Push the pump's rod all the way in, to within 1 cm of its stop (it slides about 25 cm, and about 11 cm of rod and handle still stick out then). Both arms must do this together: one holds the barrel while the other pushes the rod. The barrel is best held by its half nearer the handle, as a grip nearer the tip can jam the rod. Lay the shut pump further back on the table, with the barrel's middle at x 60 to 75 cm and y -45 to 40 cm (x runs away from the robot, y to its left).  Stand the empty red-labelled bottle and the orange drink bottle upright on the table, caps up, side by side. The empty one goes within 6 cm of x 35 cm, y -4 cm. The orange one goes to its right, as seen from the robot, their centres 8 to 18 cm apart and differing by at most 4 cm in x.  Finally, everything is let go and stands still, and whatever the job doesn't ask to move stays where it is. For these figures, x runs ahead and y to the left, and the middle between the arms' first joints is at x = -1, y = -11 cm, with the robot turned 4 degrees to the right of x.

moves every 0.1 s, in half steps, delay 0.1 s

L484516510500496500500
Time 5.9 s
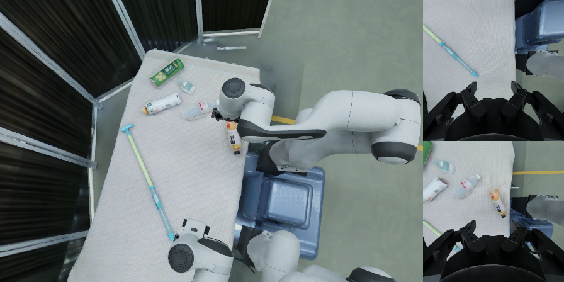C576 R516754334502600501597498476085e628669303 L481757213505600498596495472085e590667183

L467530523502492500500
L453544533502486500500
L451542535502482500500
L453536533502482502500
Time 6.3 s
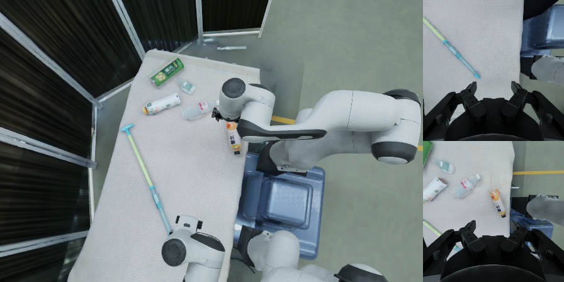C576 R516754334502600501597498476085e628669303 L474763218505600499598495479085e581664186

L455538533504482502500
L455540531504480500500
L453542533504480500500
L451538533502482502500
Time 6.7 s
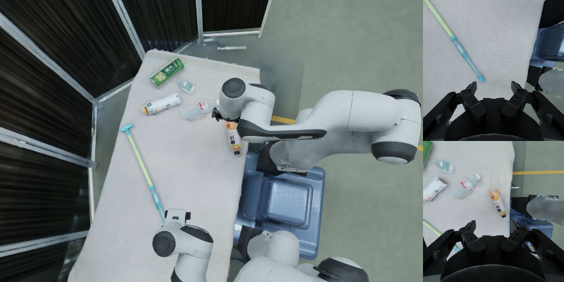C576 R516754334502600501597498476085e628669303 L465771224504600502600496494085e568661191

L453540533502482502500
L455540533502480502500
L453540531504480502500
L453540533504482502500
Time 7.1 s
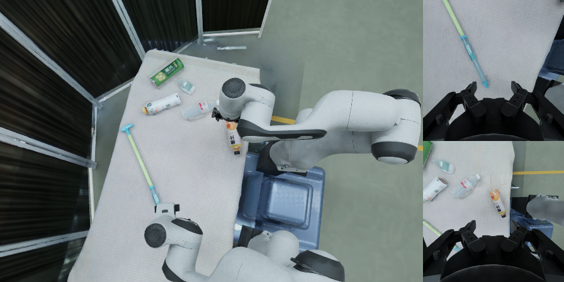C576 R516754334502600501597498476085e628669303 L456780230502600504600497508085e554660195

L455540533504482502500
L453540533502480502500
L453542533502480502500
L455542531502482502500
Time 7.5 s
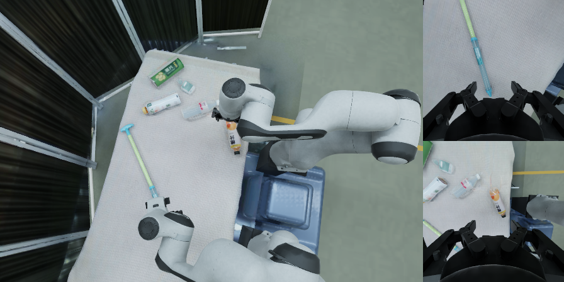C576 R516754334502600501597498476085e628669303 L446788237500600507597498522085e541662199

L455544531502482502500
L457546529502482502500
L459546529502482502500
L476528517500488502500
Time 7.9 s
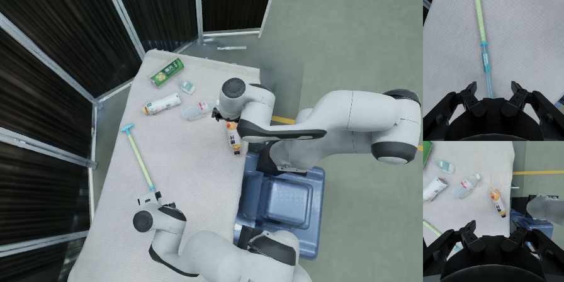C576 R516754334502600501597498476085e628669303 L438797242498600509593499536085e529666203

L482524512500492502500
L482524512500492502500
L478534513500492500500
L484528512500494500500
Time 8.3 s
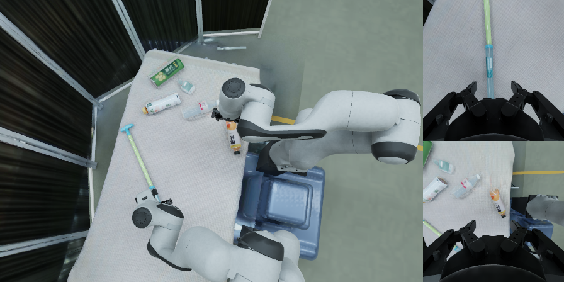C576 R516754334502600501597498476085e628669303 L434803245496600509591500542085e522669205

L488516506
L494512504
L494518504
L492518506
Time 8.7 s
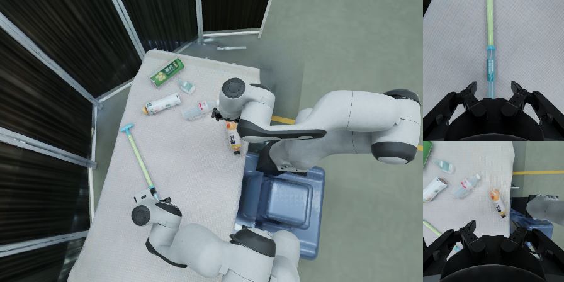C576 R516754334502600501597498476085e628669303 L432807246496600509590500544085e518672206

L492514504
L494512502500498500500
L494512502
L496508504
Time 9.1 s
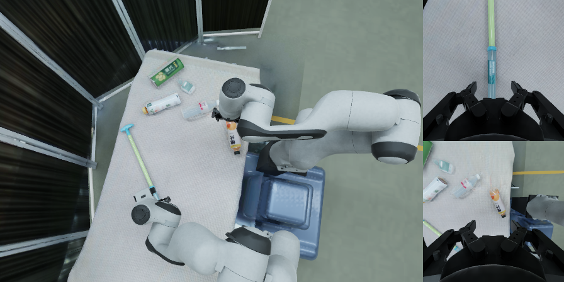C576 R516754334502600501597498476085e628669303 L431810247496600509590499545085e516673207

L496504504
hold
hold
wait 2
L498520500500500500475
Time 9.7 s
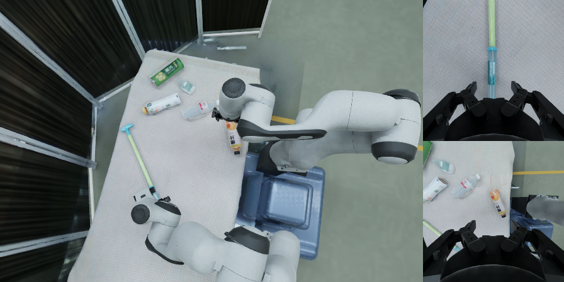C576 R516754334502600501597498476085e628669303 L430810247496600509589499545085e515674208

L496538500500500500475
L496534500500500502478
L496526502500500502487
L498516502
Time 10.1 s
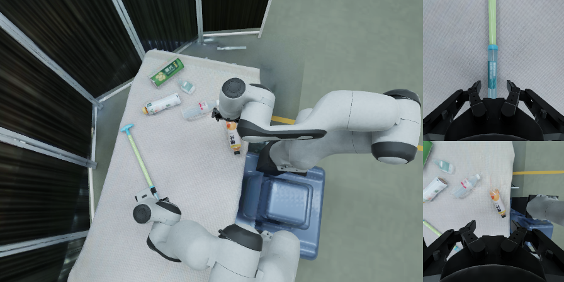C576 R516754334502600501597498476085e628669303 L430816248496599509589500545062e511677209

L500524500
L496524500
L496510500
L498506502
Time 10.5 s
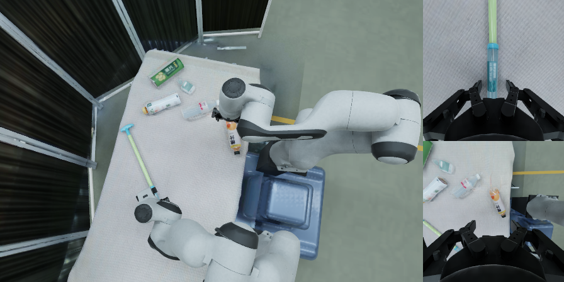C576 R516754334502600501597498476085e628669303 L430820248496599509589500545060e509679210

L500510500
L500516500
L498516500
L498510500
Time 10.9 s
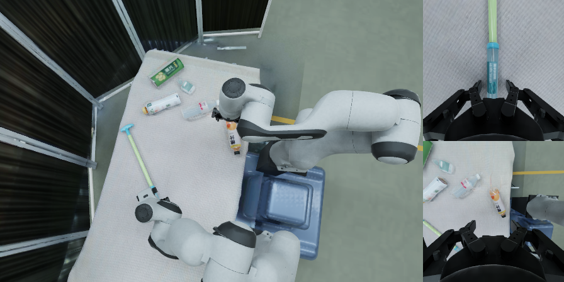C576 R516754334502600501597498476085e628669303 L430823248496600509589500545060e508680210

L498504500500500500460
L498502500500500500460
L498500500500500500460
L500502500500500500460
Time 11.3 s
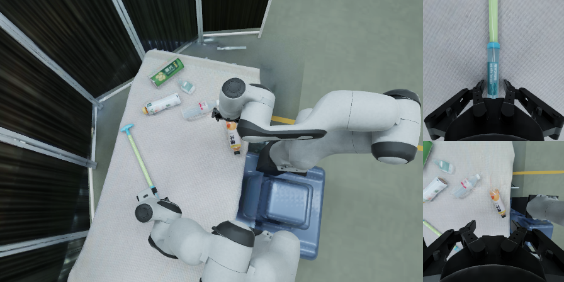C576 R516754334502600501597498476085e628669303 L429824248495599509589500545043e507681210

L500500500500500500461
L500500500500500500470
L500500500500500500472
L500500500500500500472
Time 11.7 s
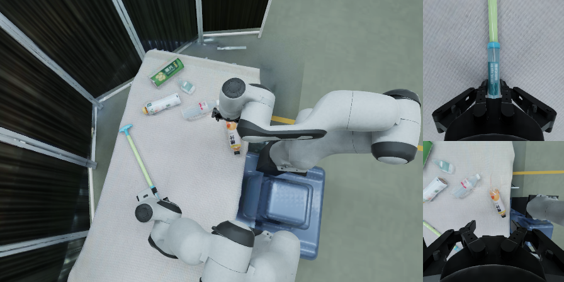C576 R516754334502600501597498476085e628669303 L429824248495599509589500545028e507681210

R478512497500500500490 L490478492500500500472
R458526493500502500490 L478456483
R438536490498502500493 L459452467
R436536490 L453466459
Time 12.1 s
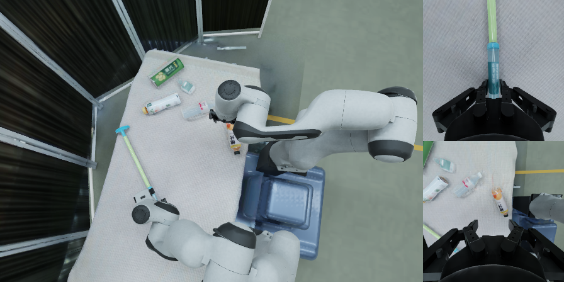C576 R510757333502600501597498475074e623666304 L426819246495599509589501545023e508680209

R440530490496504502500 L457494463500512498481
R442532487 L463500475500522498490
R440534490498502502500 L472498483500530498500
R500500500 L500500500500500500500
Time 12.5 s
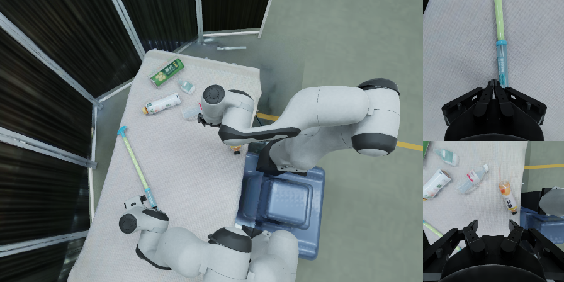C576 R498764331501600499596499473074e610662308 L417816238497600509594500535001e506680206

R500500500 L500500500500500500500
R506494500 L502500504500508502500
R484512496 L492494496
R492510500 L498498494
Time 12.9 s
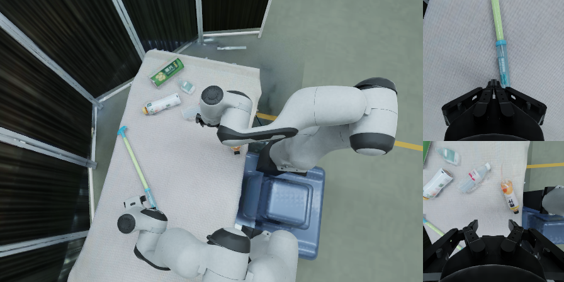C576 R497765331501600498596499473074e608662308 L417816238496600509595501533001e505681206

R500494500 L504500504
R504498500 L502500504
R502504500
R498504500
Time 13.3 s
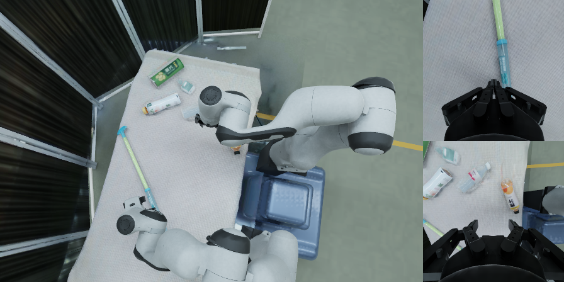C576 R497765331501600498596499473074e607661308 L417816238496600509595500532001e505681205

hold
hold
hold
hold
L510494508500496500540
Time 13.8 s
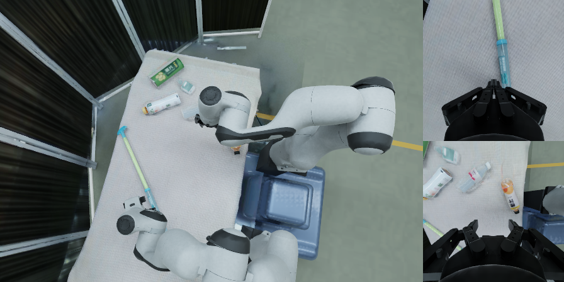C576 R497765331501600498596499473074e607661308 L417816238497600509595500533001e506680205

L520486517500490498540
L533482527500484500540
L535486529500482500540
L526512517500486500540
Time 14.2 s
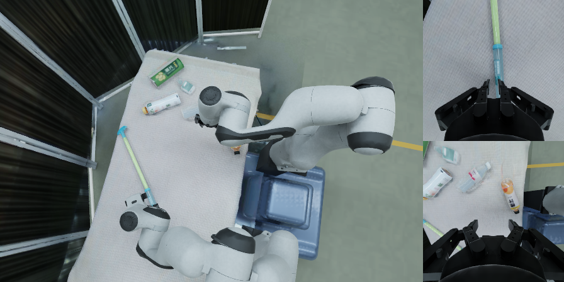C576 R497765331501600498596499473074e607661308 L421813242497600509592499540025e508679206

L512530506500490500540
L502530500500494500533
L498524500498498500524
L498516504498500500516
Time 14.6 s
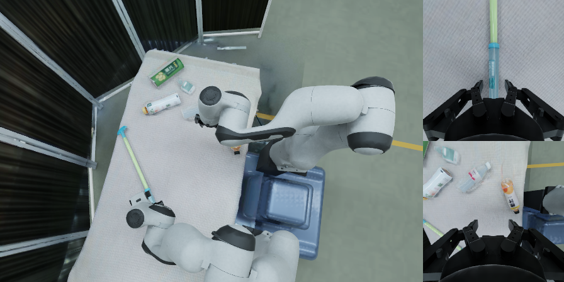C576 R497765331501600498596499473074e607661308 L424818244497600509589499546058e508679208

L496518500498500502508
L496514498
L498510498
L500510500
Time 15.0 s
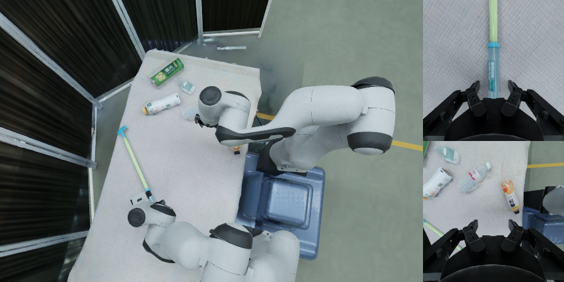C576 R497765331501600498596499473074e607661308 L424821244496600509589499546070e506681209

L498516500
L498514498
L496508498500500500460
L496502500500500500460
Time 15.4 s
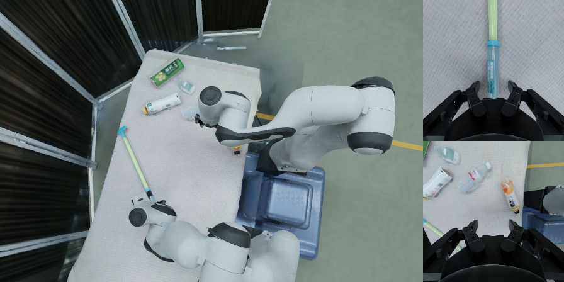C576 R497765331501600498596499473074e607661308 L424824244496600509589499546069e505682209

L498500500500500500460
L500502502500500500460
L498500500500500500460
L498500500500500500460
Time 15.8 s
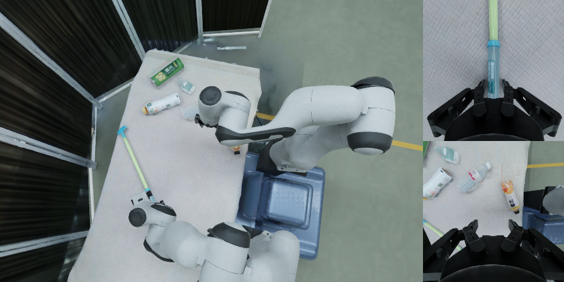C576 R497765331501600498596499473074e607661308 L424824244496600509589499546036e505682209

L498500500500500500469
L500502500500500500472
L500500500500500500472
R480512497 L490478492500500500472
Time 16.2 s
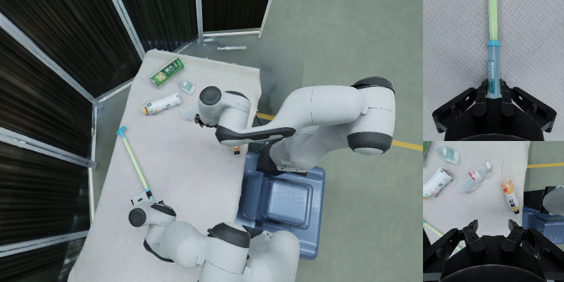C576 R497765331501600498596499473074e604661309 L424824244496600509589499546028e505682209

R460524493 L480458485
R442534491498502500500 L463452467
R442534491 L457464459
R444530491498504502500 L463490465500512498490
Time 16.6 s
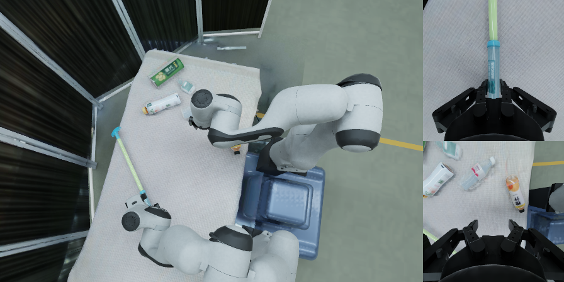C576 R489770330501600497596498472075e596660310 L419816240496600509589500546028e506680207

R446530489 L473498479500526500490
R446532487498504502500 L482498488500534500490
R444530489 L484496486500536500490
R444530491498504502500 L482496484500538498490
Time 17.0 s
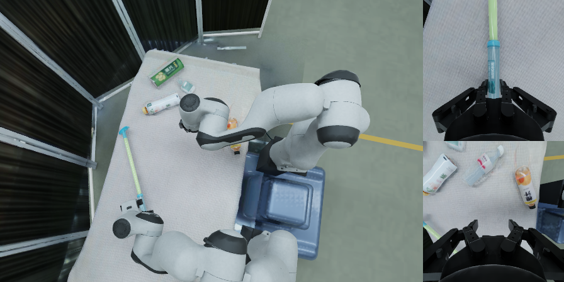C576 R478777328500600496595499470075e583661313 L413816235498600510596500528028e504682204

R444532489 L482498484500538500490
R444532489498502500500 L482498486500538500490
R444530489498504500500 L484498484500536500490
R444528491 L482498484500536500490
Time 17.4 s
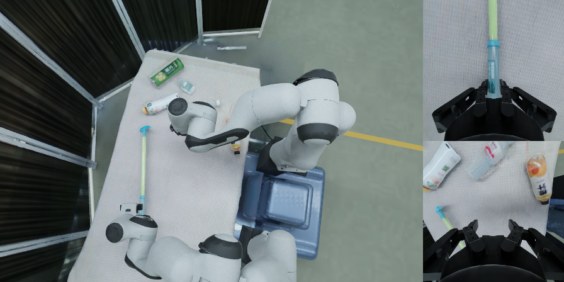C576 R466784326500600495595498468075e570663315 L410816232501600510600499500028e501684201

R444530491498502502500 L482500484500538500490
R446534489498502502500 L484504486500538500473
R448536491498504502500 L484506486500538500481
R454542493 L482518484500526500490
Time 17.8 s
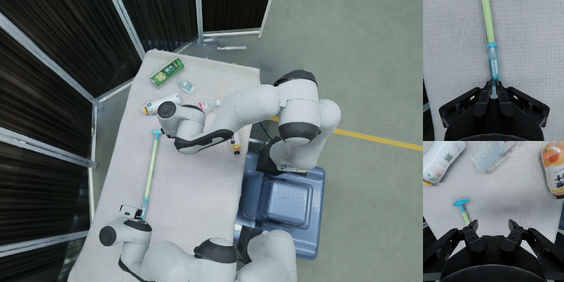C576 R455790324499600493594498466075e558668317 L406816229503599510596500472007e498687198

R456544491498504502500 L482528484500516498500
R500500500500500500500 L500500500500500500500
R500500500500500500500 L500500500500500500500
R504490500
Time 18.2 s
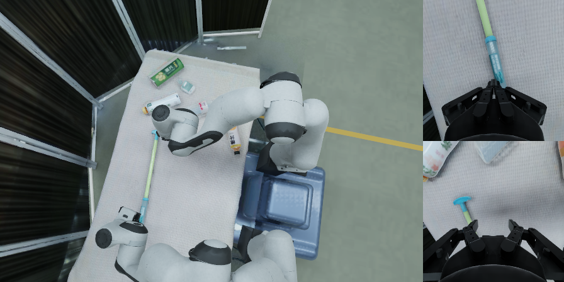C576 R450796323499600492594498465075e550672319 L404818227504599510593499464001e495690196

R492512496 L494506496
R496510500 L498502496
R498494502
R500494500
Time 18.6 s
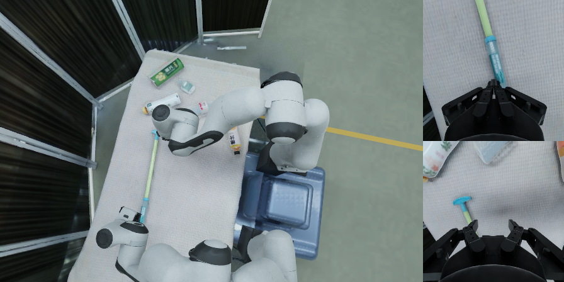C576 R450797323499600491594498465075e551672319 L404819227504599510593500463001e495690196

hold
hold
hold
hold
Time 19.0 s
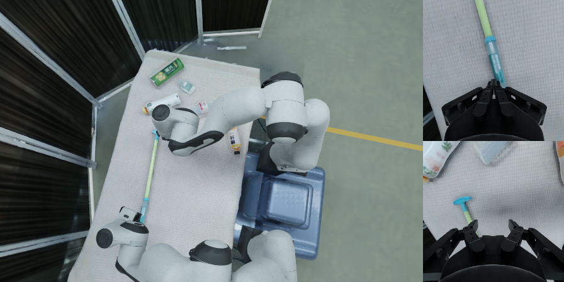C576 R450796323499600492594498465075e551672318 L404819227504599510593500463001e496689196

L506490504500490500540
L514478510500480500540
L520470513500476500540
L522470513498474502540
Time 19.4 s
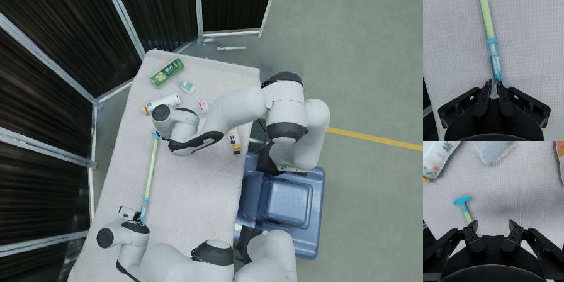C576 R450796323499600492594498465075e551672318 L405816228503599510596500472017e498687197

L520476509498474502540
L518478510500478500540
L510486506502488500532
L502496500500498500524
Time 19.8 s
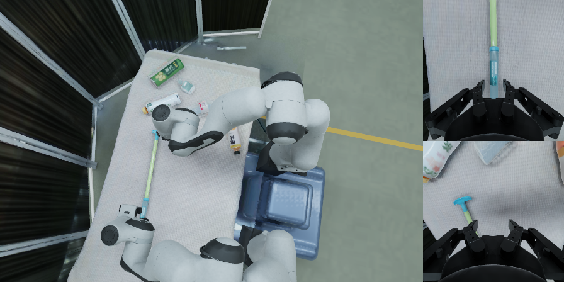C576 R450796323499600492594498465075e551672318 L409810230501600510599500488050e502682199

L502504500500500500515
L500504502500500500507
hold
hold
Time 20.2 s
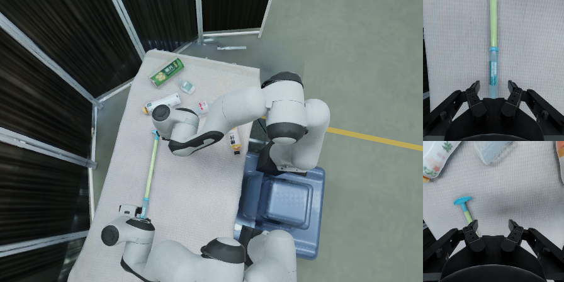C576 R450796323499600492594498465075e551672318 L409810230501600510599500489070e503682199

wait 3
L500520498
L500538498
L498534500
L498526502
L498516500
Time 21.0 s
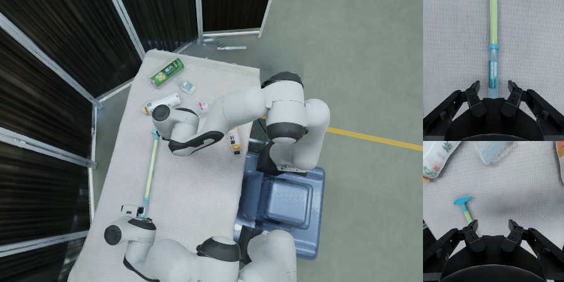C576 R450796323499600492594498465075e551672318 L409817230501600510599500489070e500685199

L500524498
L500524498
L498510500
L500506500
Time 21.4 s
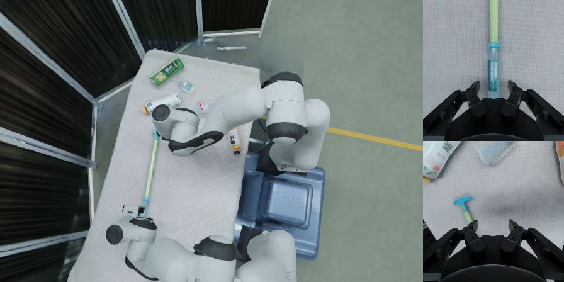C576 R450796323499600492594498465075e551672318 L409821230501599510599500489070e498687200

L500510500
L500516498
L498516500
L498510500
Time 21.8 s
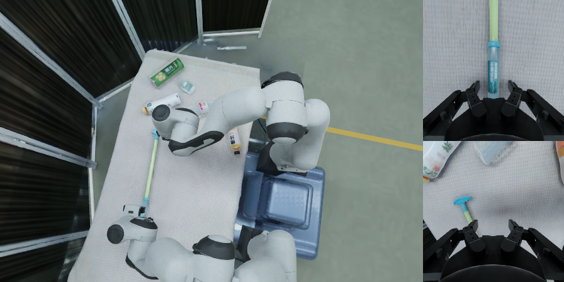C576 R450796323499600492594498465075e551672318 L409823230501600510599500489070e497688200

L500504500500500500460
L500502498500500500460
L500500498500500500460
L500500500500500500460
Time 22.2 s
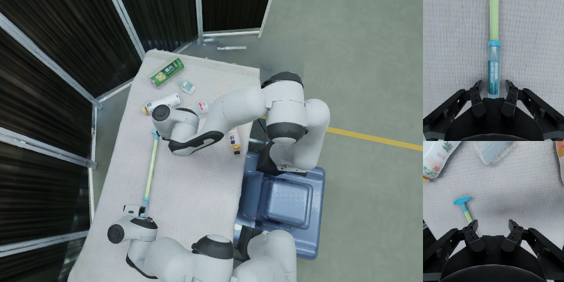C576 R450796323499600492594498465075e551672318 L409824230501600510599500489053e496689200

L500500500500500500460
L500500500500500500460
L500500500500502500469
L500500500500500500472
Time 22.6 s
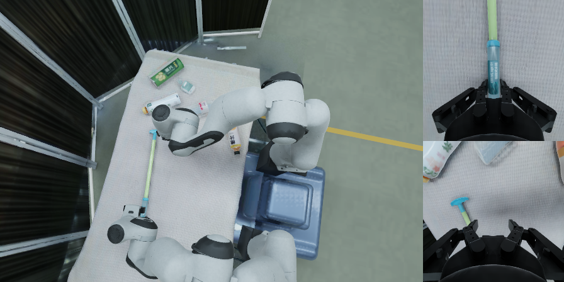C576 R450796323499600492594498465075e551672318 L409824230501600510599500489028e496689200

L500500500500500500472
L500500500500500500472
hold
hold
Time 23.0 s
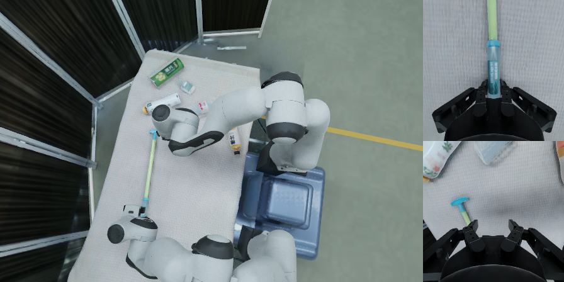C576 R450796323499600492594498465075e551672318 L409824230501600510599500489028e497688200

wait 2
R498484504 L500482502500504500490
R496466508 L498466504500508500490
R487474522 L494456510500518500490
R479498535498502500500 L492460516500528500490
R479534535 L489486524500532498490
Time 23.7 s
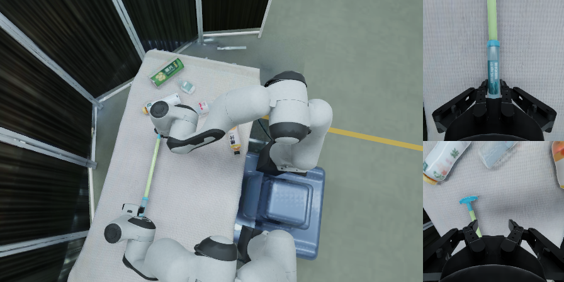C576 R448791326498600492593499464075e552671319 L408818232501600510598501479028e498687200

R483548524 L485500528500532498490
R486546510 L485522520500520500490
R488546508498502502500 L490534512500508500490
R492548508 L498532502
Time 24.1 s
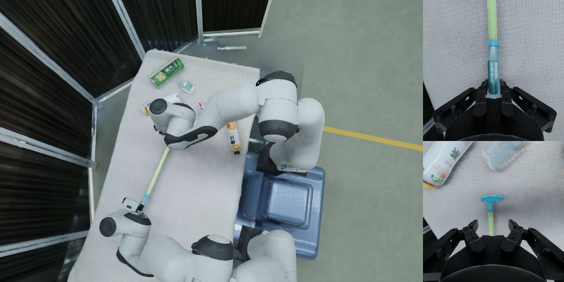C576 R445800330498600492593499463075e546675321 L406819236504599509592500461028e496690200

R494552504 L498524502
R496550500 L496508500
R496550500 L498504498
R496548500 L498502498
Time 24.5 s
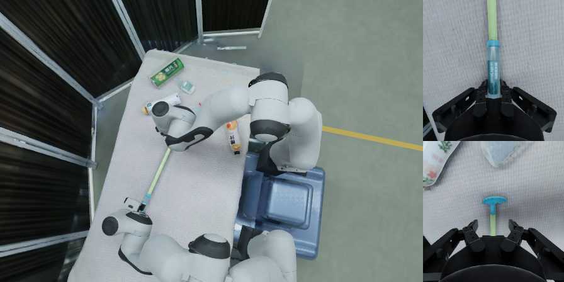C576 R445811331497600491593499462075e541679323 L406824237504599509592500461028e494692200

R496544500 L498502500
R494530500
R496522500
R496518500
